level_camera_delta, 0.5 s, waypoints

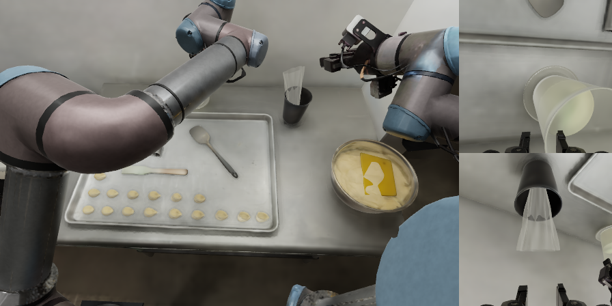R 267 433 565, -38 59 71, -89 -1 -46, 30. L -88 604 728, -22 95 22, -98 -22 -1, 28. Camera 752, -1 85 53, 100 1 0

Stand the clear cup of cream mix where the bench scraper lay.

R500500500 L494527506500500500495
